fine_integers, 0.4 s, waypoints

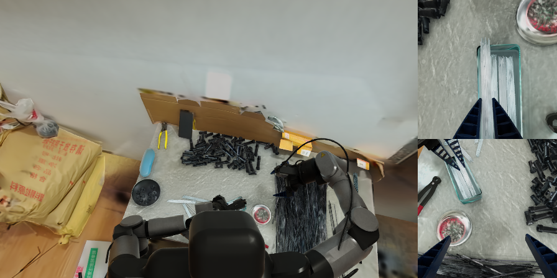R 394 -311 172, 2 59 -81, 100 -4 0, 98. L 328 -103 68, 42 -40 -82, -89 -37 -27, 13. Camera -12 15 1313, 49 -3 -87, -4 -100 2
39416,-31083,17213,-18996,-18307,-6141,9760,32783,-10300,6809,23582,-17187,9181,1253

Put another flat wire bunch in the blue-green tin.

39395,-31076,17194,-18997,-18307,-6147,9762,32725,-10024,4901,23652,-17111,9211,0
